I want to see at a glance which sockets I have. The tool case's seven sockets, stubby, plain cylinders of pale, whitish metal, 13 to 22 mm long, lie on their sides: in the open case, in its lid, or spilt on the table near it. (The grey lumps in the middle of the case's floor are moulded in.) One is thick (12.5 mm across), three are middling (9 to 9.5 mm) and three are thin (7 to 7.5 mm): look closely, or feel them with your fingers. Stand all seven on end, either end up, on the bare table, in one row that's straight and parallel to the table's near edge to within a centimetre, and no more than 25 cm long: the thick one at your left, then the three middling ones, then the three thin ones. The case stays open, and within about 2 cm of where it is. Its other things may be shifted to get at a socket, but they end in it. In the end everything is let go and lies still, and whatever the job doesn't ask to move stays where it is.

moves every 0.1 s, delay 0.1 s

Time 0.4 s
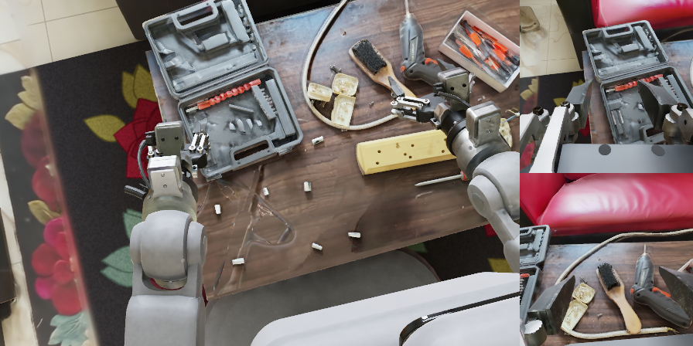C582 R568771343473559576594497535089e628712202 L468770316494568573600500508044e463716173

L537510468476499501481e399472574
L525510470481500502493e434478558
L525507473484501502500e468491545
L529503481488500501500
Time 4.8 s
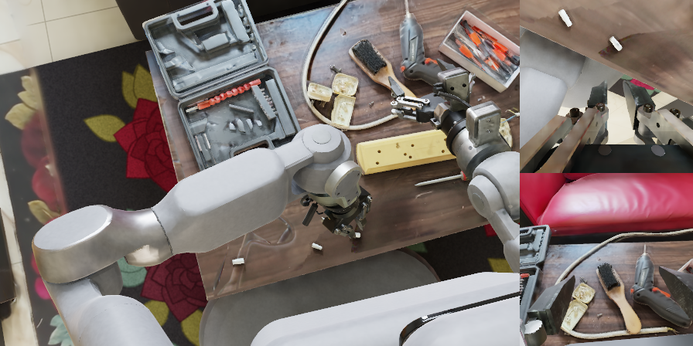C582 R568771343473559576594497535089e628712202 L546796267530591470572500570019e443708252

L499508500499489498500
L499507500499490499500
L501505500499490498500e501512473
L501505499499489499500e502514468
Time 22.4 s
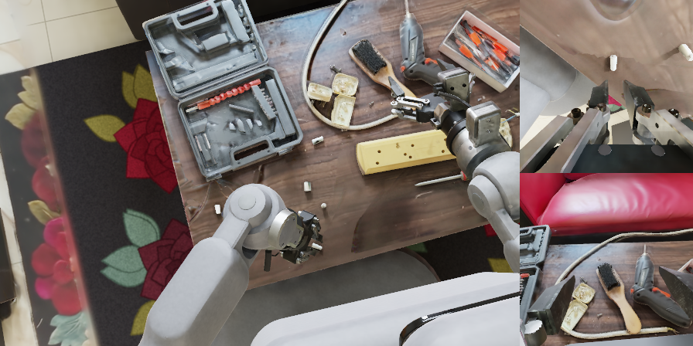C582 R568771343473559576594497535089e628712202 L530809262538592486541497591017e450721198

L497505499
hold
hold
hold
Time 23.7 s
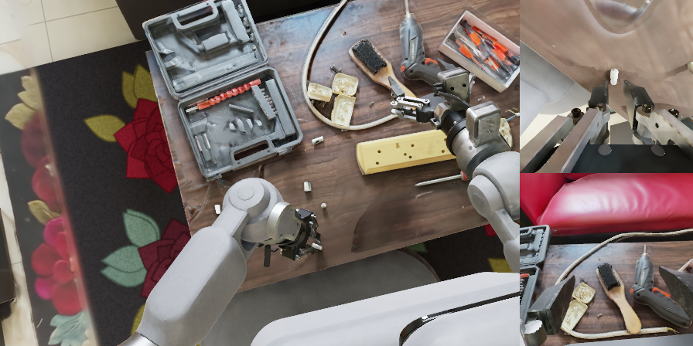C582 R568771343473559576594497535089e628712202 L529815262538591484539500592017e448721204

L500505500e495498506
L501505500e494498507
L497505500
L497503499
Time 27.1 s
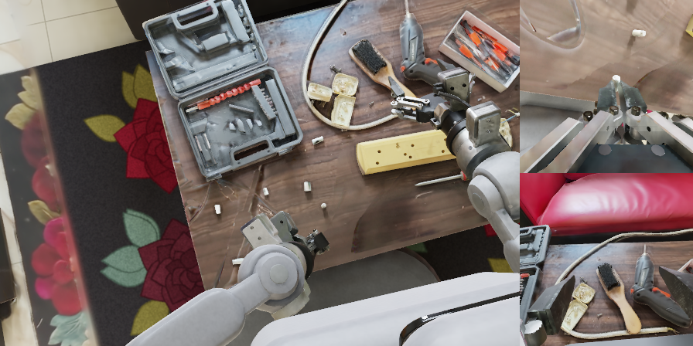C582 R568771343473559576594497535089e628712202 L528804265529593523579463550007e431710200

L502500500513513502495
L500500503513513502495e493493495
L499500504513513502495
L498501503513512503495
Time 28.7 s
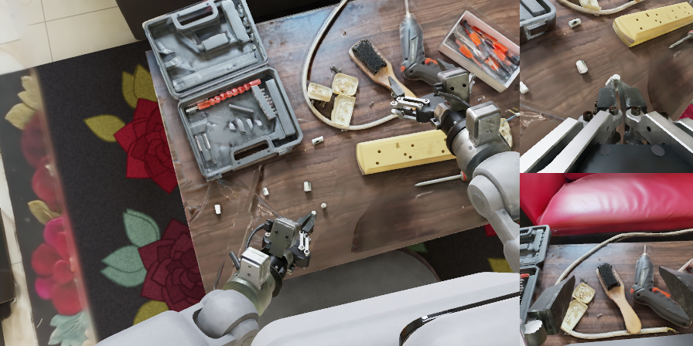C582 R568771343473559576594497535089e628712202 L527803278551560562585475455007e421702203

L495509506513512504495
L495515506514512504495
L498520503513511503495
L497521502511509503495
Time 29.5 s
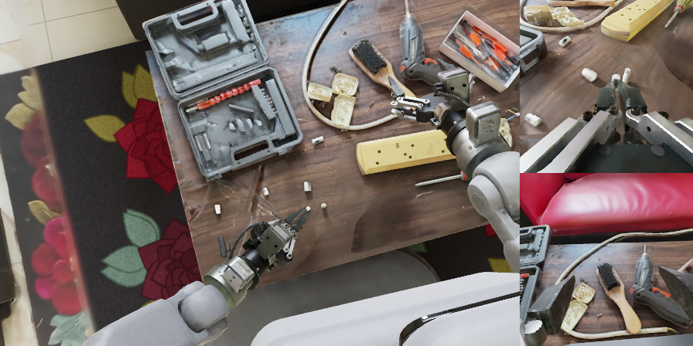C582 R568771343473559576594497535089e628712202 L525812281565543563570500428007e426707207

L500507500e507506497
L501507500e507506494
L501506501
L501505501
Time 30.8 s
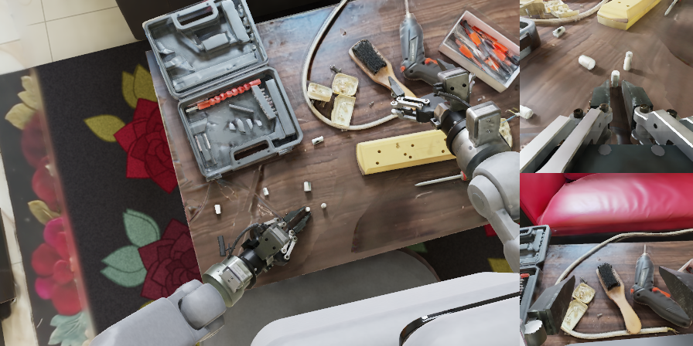C582 R568771343473559576594497535089e628712202 L525817281566541562568502426016e429710207

L501498501
L500498502
L500498502
L500494501
L500489500
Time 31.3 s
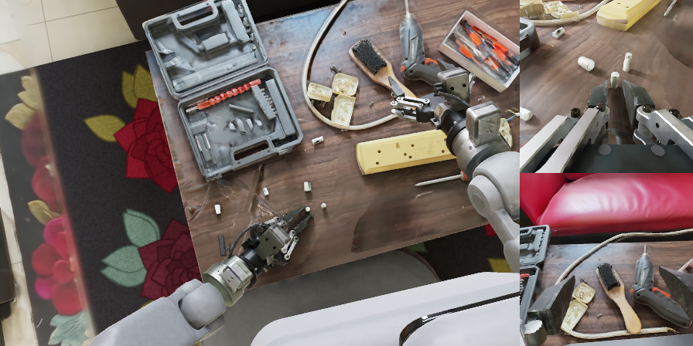C582 R568771343473559576594497535089e628712202 L525817281567541562567502426018e429709207

L499484500501502503500
L499481501502505506500
L500476502503509509500
L501474501504512512500
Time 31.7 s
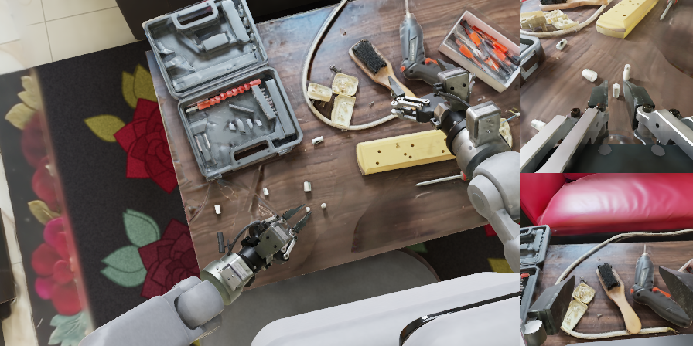C582 R568771343473559576594497535089e628712202 L524811281567545559563508423018e424705207

L501480501504513513500
L501487501504513513500
L498494500504513513500e492491505
L496497500504513513500e493492505
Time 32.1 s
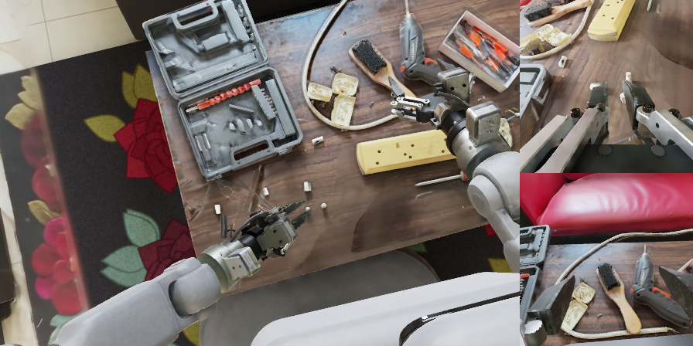C582 R568771343473559576594497535089e628712202 L523805282567555550545524414018e418699210

L494498503504512513500
L494497505505512513500
L495498502504513514500
L494499501504513514500
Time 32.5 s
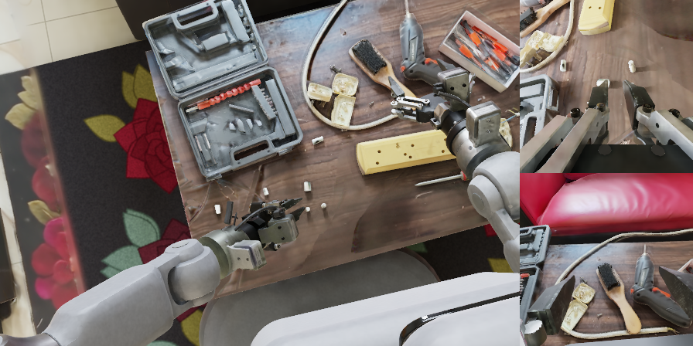C582 R568771343473559576594497535089e628712202 L520805283563565542523536410018e415696213

L494498502504513513500
L493500501504513514500
L492499502504513514500
L494498502504512513500
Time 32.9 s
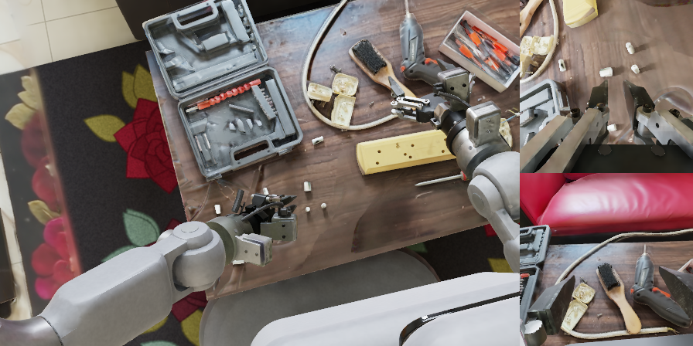C582 R568771343473559576594497535089e628712202 L517805284556575535498544410018e414693219

L495498502504513513500
L495499501504513513500
L494499502504513514500
L494499501504513514500
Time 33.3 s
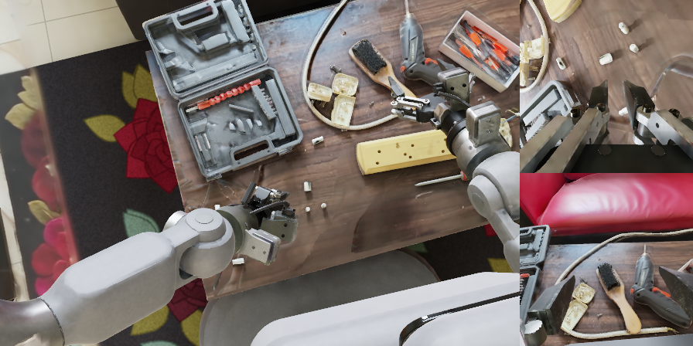C582 R568771343473559576594497535089e628712202 L513805286546583531473546416018e413691225

L496499502504513513500
L494500501503513513500
L494500501503513514500
L494499502504513514500e506502515
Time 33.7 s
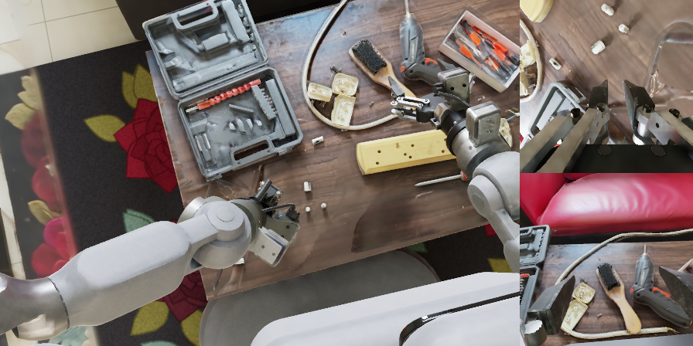C582 R568771343473559576594497535089e628712202 L509805287533590528449543425018e415690233

L496500501504513513500e507503513
L495500500504512513500
L495500500504513514500
L496500499503513514500
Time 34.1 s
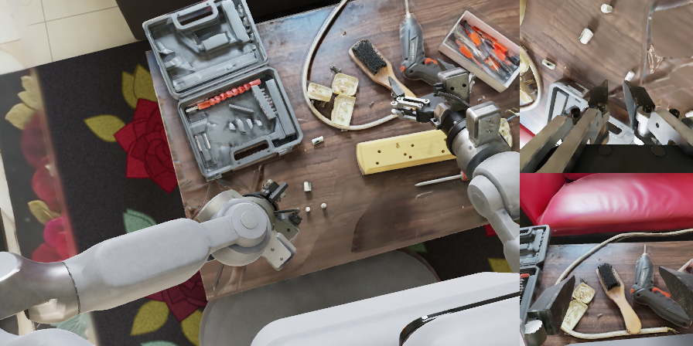C582 R568771343473559576594497535089e628712202 L505804289518594530426533441018e418691241

L497501499503513514500
L496501500504513513500e512506515
L497506499504513513500e514509512
L497511497503512514500
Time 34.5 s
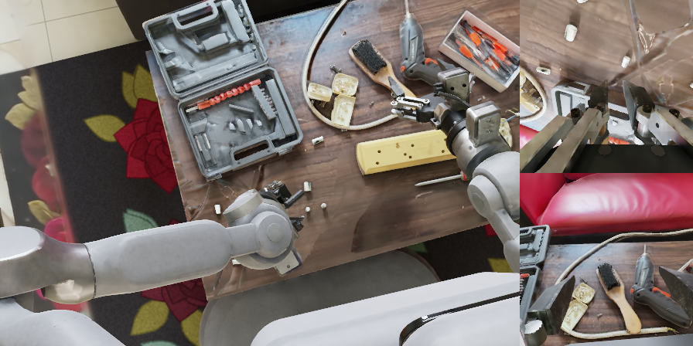C582 R568771343473559576594497535089e628712202 L504804291507594533413522455018e422692247

L499513495502511512500
L497512497502508509500
L496510498502507508500
L498510498501506507500
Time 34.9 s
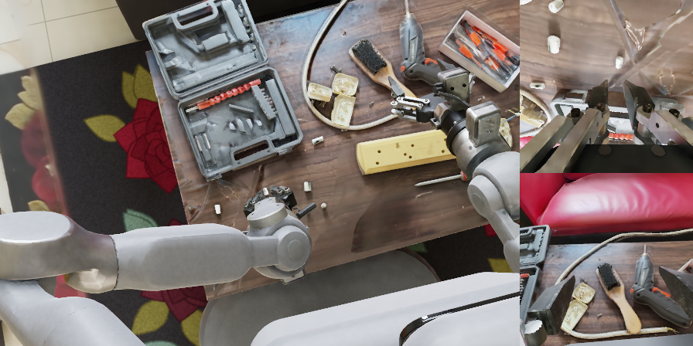C582 R568771343473559576594497535089e628712202 L503808290497593537406510468018e428695252

L499509498501506508500e511510502
L498509499502507508500e511510501
L500508496501505505500
L499505496500502502500
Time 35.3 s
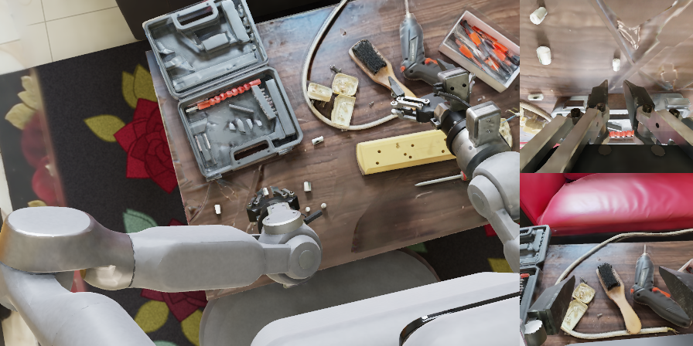C582 R568771343473559576594497535089e628712202 L503810291491591541403501478018e432698254

L499503496
L499502496
L499502496
L499502497
L499502497
L499501498
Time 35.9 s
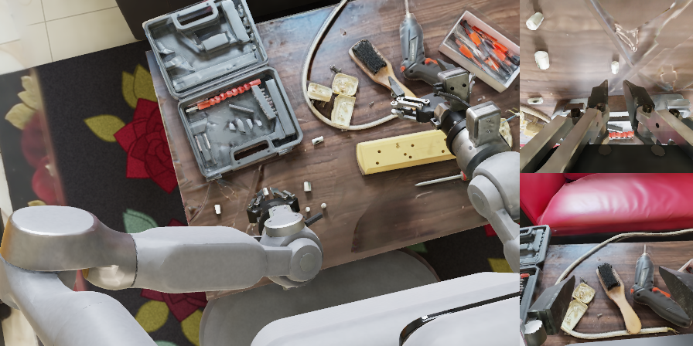C582 R568771343473559576594497535089e628712202 L503811291491591540402501478018e432698254

hold
hold
hold
L500503500500497501500
L500506499500495501500
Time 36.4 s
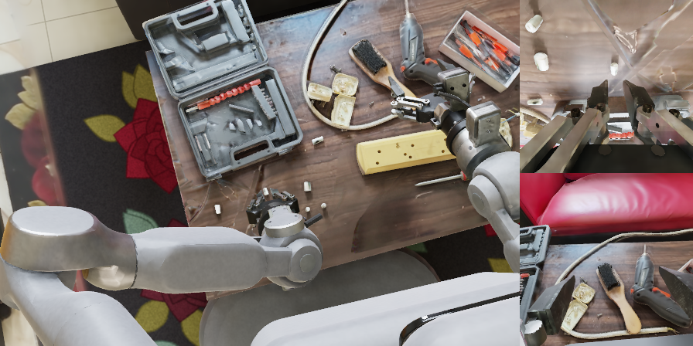C582 R568771343473559576594497535089e628712202 L502811290491591540403500477018e433699254

L503506500500495500500
L503506502500497499500
L502506503
L502504503
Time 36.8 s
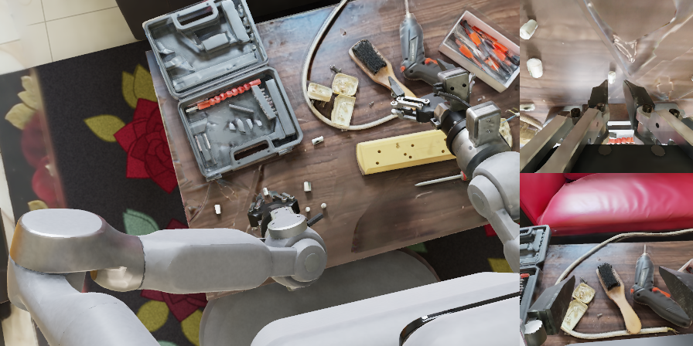C582 R568771343473559576594497535089e628712202 L502814289488591539404499473018e435701253

L502504502e503506494
L504506502e503507493
L502505502
L500503503
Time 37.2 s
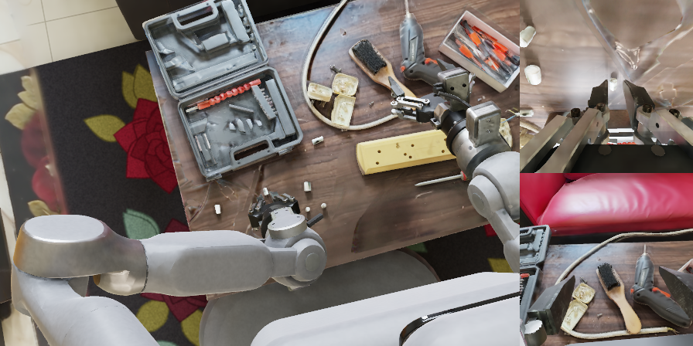C582 R568771343473559576594497535089e628712202 L502817289489591539404500473018e435703252

L502502504
L502502503
L503501503
L503501502
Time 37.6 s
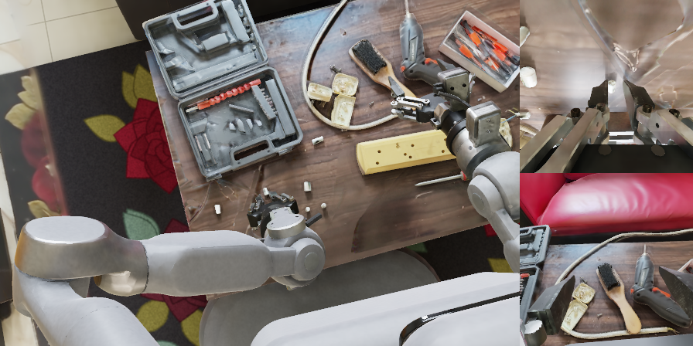C582 R568771343473559576594497535089e628712202 L502818289488591539404500473018e435703251

L500500500
L500500500
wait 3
L501500501500500500493
L502501501500500500493
L502501501500500500485
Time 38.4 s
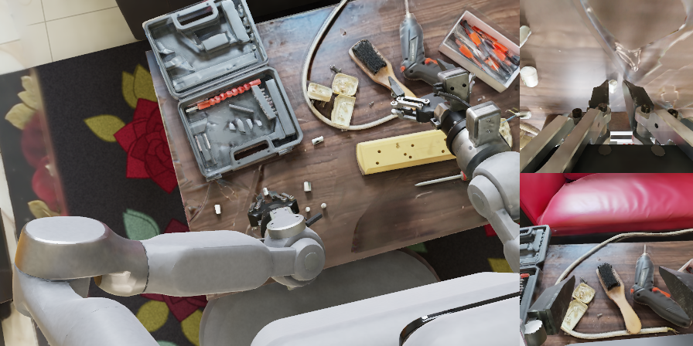C582 R568771343473559576594497535089e628712202 L502818290489591539404500473015e435703251

L502500501500500500488
L502499501500500500494
L502499501500500500495
L502499502500500500495
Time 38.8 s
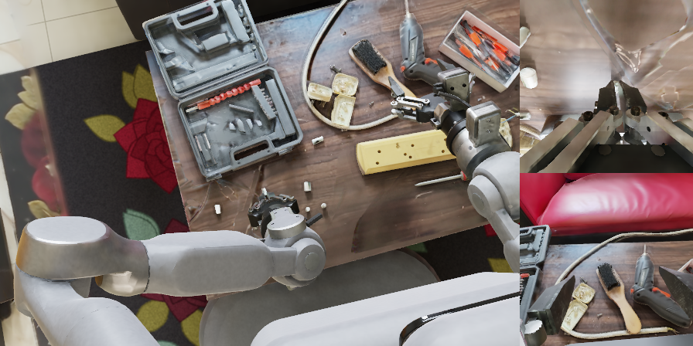C582 R568771343473559576594497535089e628712202 L503818289488591539404500473007e435703251

L502494502
L501489502
L502482502499498497495
L500479502497495494495
L501473504494492490495
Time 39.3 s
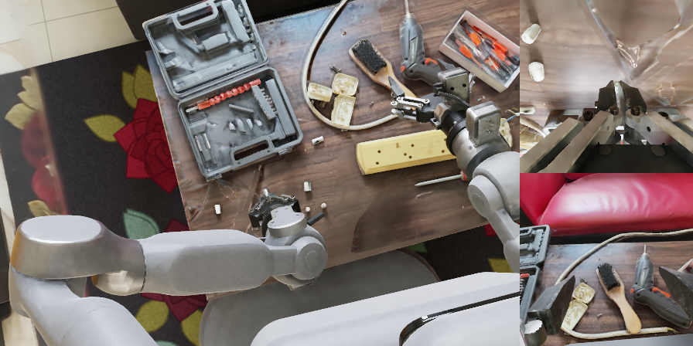C582 R568771343473559576594497535089e628712202 L503814288490592537404501471007e433701251

L502468504492491487495
L503473506493490486495
L504482505493490487495e481490482
L504492502492490487495e485495482
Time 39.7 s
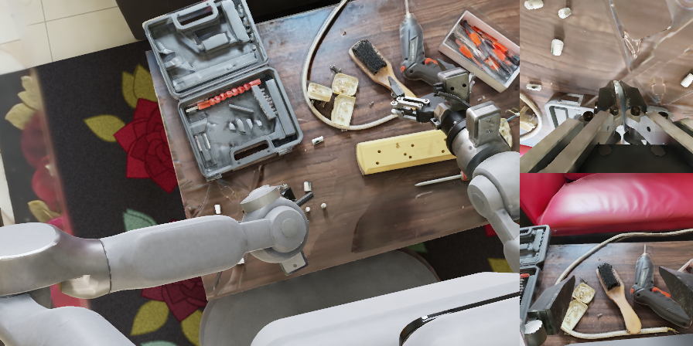C582 R568771343473559576594497535089e628712202 L504805288502597525410513458007e424695247

L504496501492489486495
L503498500491490487495
L502499500491490487495
L503499500492489487495
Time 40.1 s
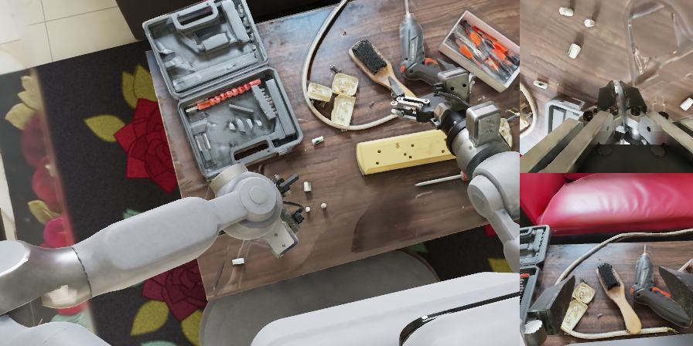C582 R568771343473559576594497535089e628712202 L507804286519597513421523443007e420693241

L501501499492489488495
L503501498491490488495
L502500498491490488495
L502500499491489488495
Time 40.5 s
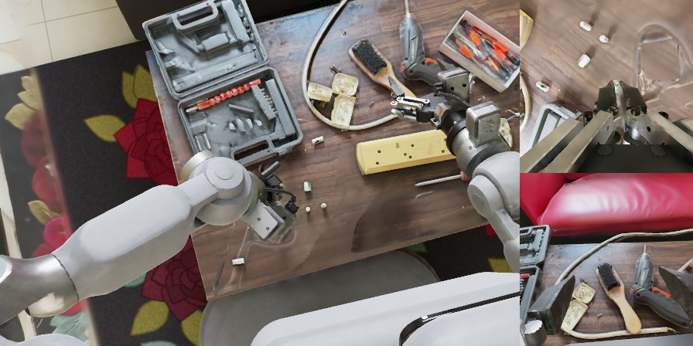C582 R568771343473559576594497535089e628712202 L510804284536593504435528429007e417692236

L502501498491489488495
L503502498492489487495
L502502497491489487495
L501502496491490488495
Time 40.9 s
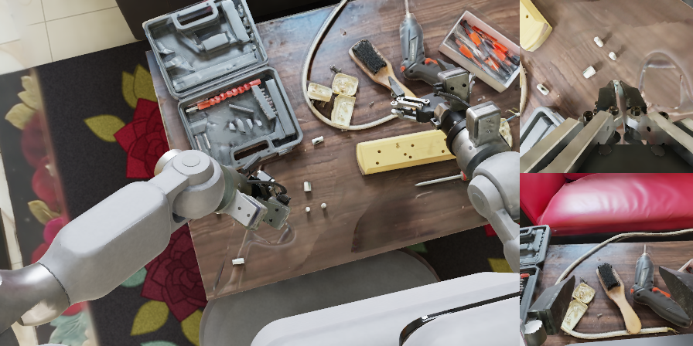C582 R568771343473559576594497535089e628712202 L513803282554584499452529417007e416693231

L501502498491490488495
L501503498491489488495
L500504498491489488495
L501503497491490488495
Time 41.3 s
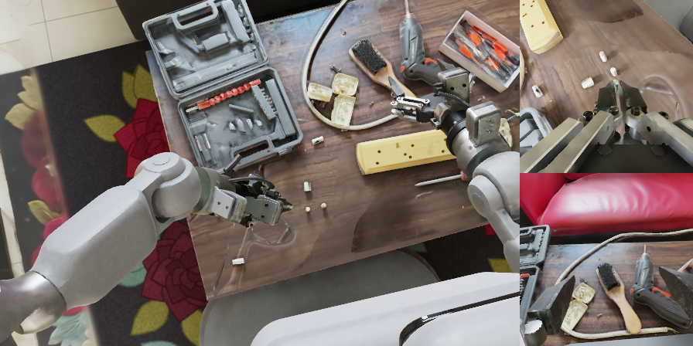C582 R568771343473559576594497535089e628712202 L516803280571570497472524407007e416695227

L500504498491490488495
L502509499491489487495
L501515499490489488495
L499521498490490489495
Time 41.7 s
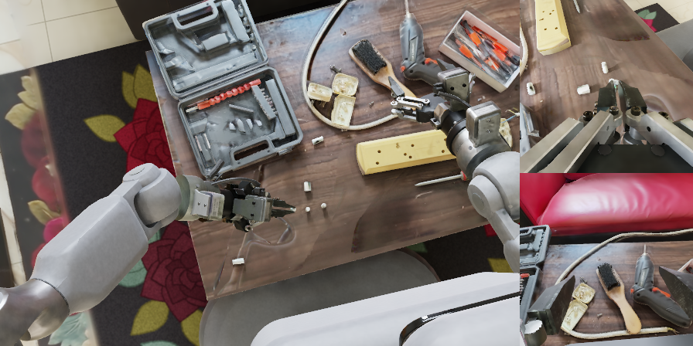C582 R568771343473559576594497535089e628712202 L518805279582557499488516402007e419698225

L498521500492492490495e520522496
L497519499494494493495e518519495
L497515501495494494495
L498512502496494494495
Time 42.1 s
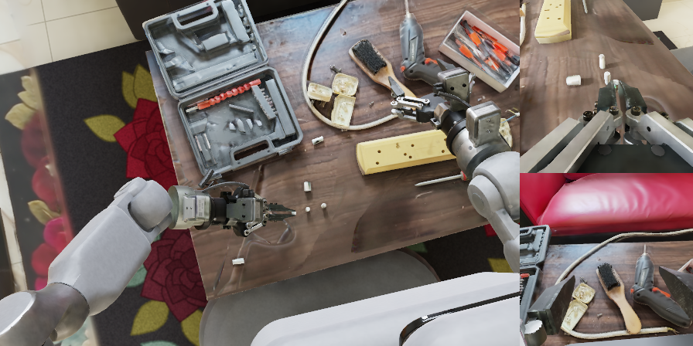C582 R568771343473559576594497535089e628712202 L518811278589545502499506400007e426706224

L498510501497496496495
L498509500
L499507502
L500506502e507507496
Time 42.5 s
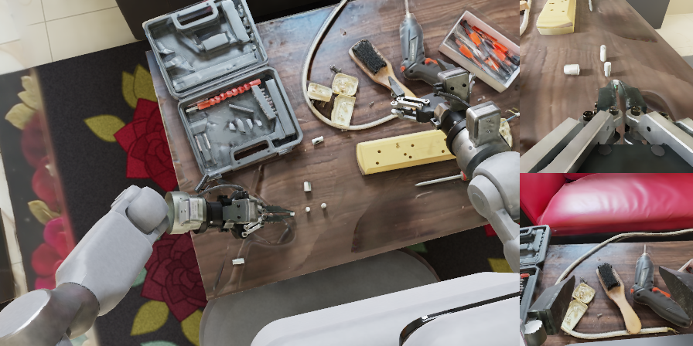C582 R568771343473559576594497535089e628712202 L518815278591541505504503400007e430709225

L500505501e507507495
L500505502
L500504501
L499503500
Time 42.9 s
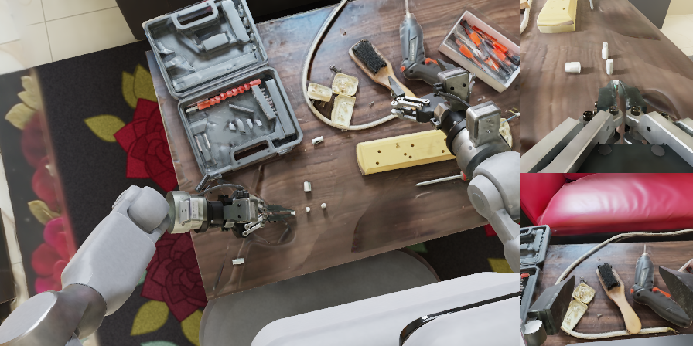C582 R568771343473559576594497535089e628712202 L519816279592540505504503400007e432711224

L497503499
L497503499
L497503499
L497503499
L498503499
L498503499
L497503499499500501514
L497503499499500501514
L498503499499500501511
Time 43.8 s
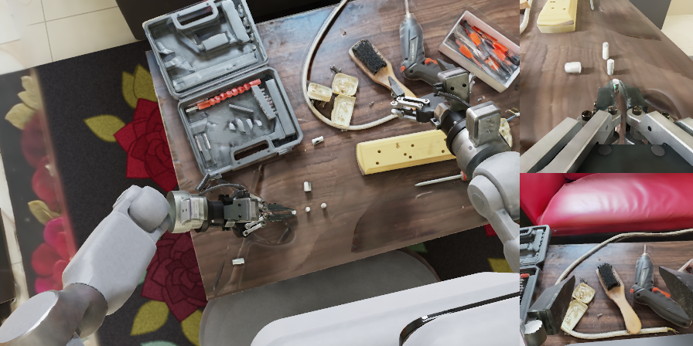C582 R568771343473559576594497535089e628712202 L518816279591541505504503400012e432711224

hold
hold
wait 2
L501494500
L500489500
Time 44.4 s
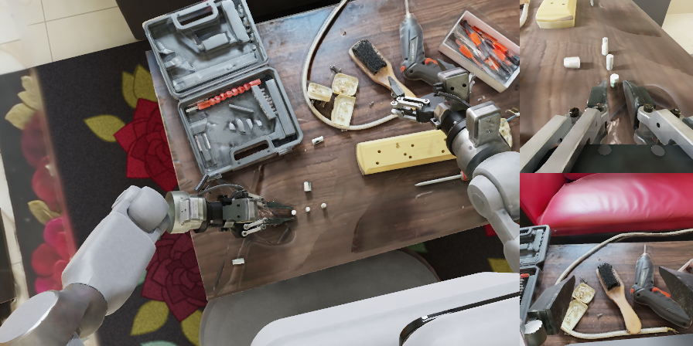C582 R568771343473559576594497535089e628712202 L518816278591541505504502400019e431710224

L499484500503502503500
L498481501505504505500
L500474502508508508500
L499473503510510511500e479481491
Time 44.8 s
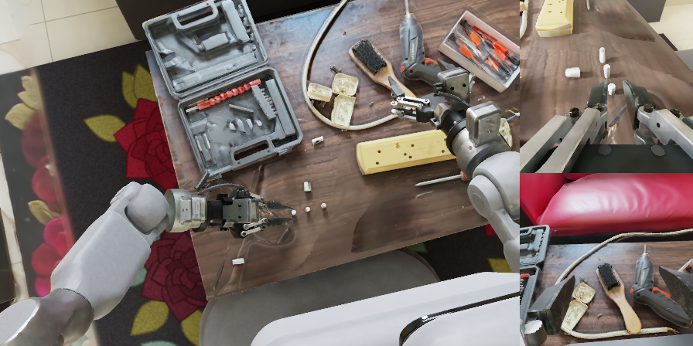C582 R568771343473559576594497535089e628712202 L517812278588547502500506400019e426707222

L497477503511511511500e483484493
L496484504511511511500
L491492503511511512500
L490494503511511512500
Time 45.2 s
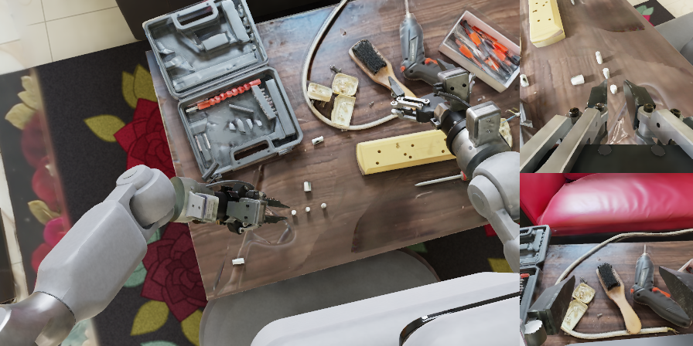C582 R568771343473559576594497535089e628712202 L514806278578562497482519404019e420700220

L488496500511511512500
L488496501511511512500
L486497501510511512500
L485497501510511512500
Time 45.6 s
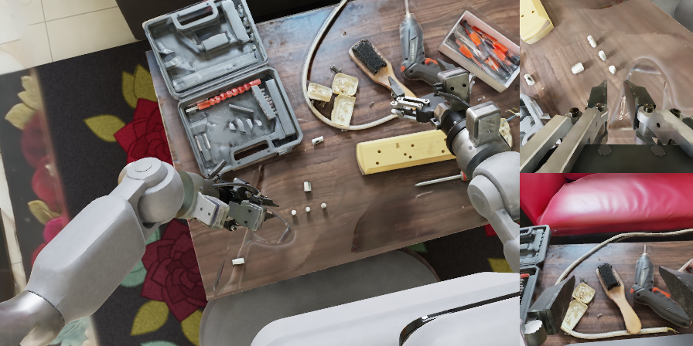C582 R568771343473559576594497535089e628712202 L508806279565576497462528412019e416696220

L483497500510511512500
L483497499510511512500
L483497499510511512500
L483498499510511512500
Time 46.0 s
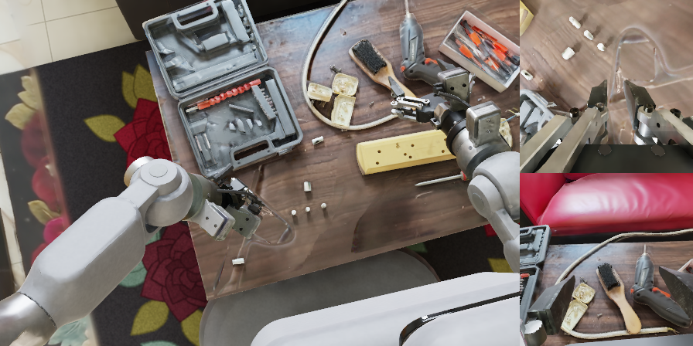C582 R568771343473559576594497535089e628712202 L499805280548588500442532425019e413692220

L483498499510511512500
L483498499510511512500
L483498499510511513500
L484498499509511513500
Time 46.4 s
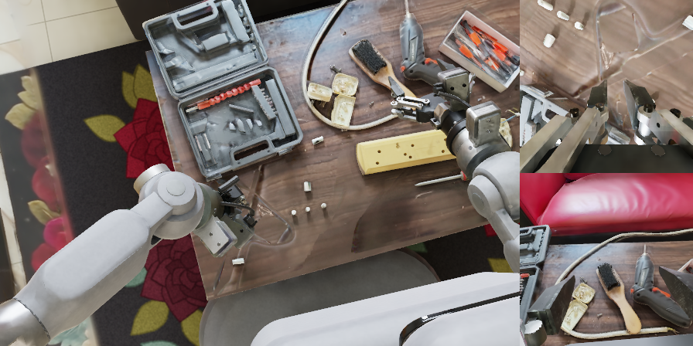C582 R568771343473559576594497535089e628712202 L492805281533594507427530439019e411689220

L486498498509511512500
L485499498510511512500
L486500496510511512500
L488500496509511512500
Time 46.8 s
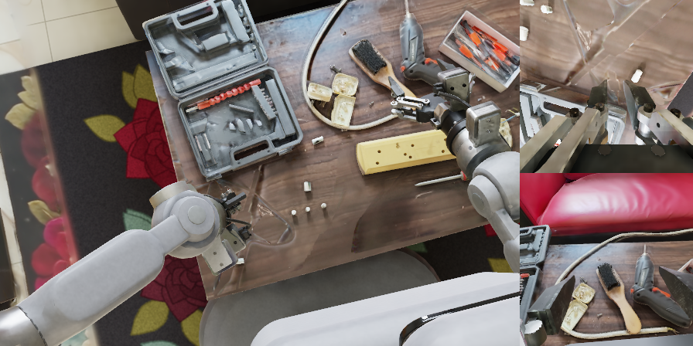C582 R568771343473559576594497535089e628712202 L485804282517597518413523455019e410688219

L490505494508511512500
L492509495508510512500e505509495
L498508493505506507500e505508495
L500509493503505505500
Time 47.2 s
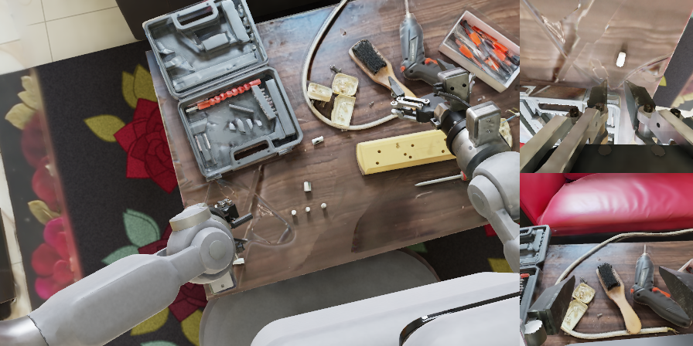C582 R568771343473559576594497535089e628712202 L480806282503596529405512471019e411689218

L497509498504505506500
L498510496504505506500
L498510495504505506500
L499507495502503503500
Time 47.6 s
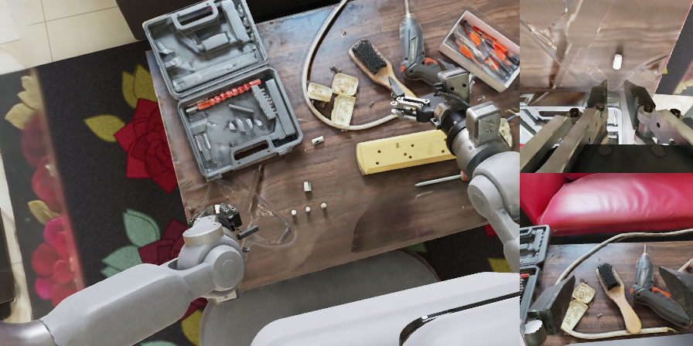C582 R568771343473559576594497535089e628712202 L479808282498593536403506478019e413692218

L500507495502503504500
L498507499504505506500
L501508496502504504500
L500505495
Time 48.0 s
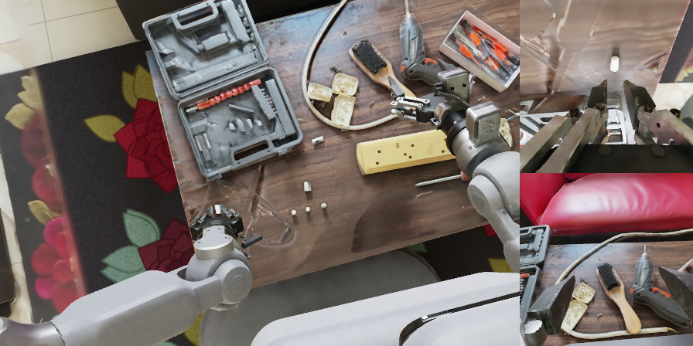C582 R568771343473559576594497535089e628712202 L479810282494591540401501484019e414694219

L499502498
L500502498
L500502498
L500501498
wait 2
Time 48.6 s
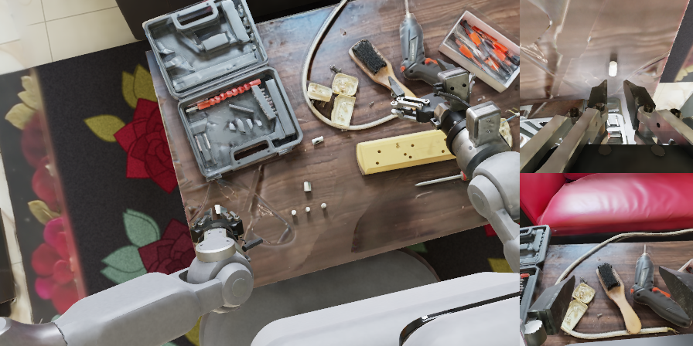C582 R568771343473559576594497535089e628712202 L479811281494591540401500485019e415695219

hold
L501503500
L502506500
L502507501
L500507500
L499508500
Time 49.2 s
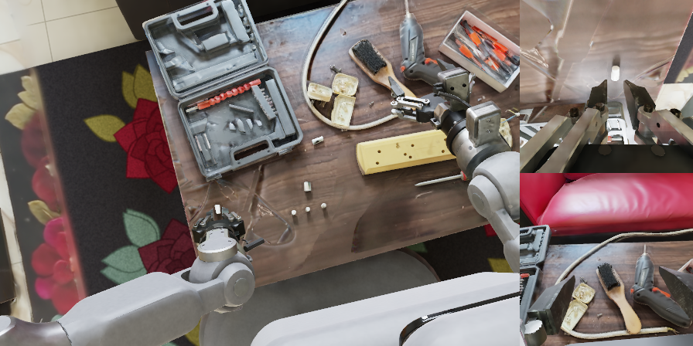C582 R568771343473559576594497535089e628712202 L480813281494591540401500485019e416696219

L499507500
L500506500
L500506501
L500506500
